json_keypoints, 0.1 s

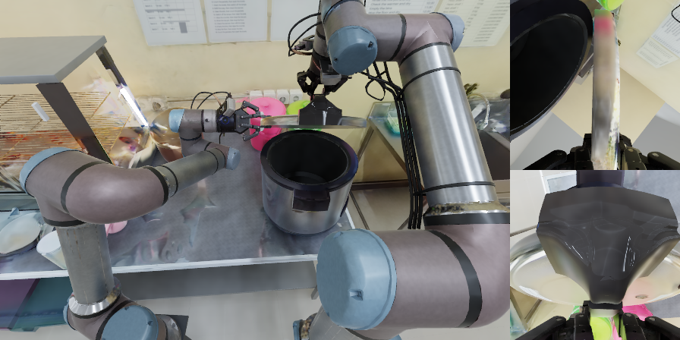R 564 -173 571, 36 -6 -93, 4 100 -5, 28. L 575 -25 469, 13 -99 -7, 61 2 79, 28. Camera -85 -9 916, 69 3 -72, 4 -100 0
{"right": {"points": [520.5, -164.9, 682.9, 562.8, -196.7, 572.5, 564.7, -148.4, 569.9]}, "left": {"points": [559.7, 93.6, 477.9, 589.5, -24.7, 488.5, 560.0, -25.7, 450.1]}}

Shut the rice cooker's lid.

{"right": {"points": [520.9, -165.8, 682.9, 563.8, -183.5, 571.8, 564.6, -163.6, 570.7]}, "left": {"points": [557.3, 93.5, 474.5, 596.4, -24.5, 498.0, 548.5, -25.9, 433.7]}}
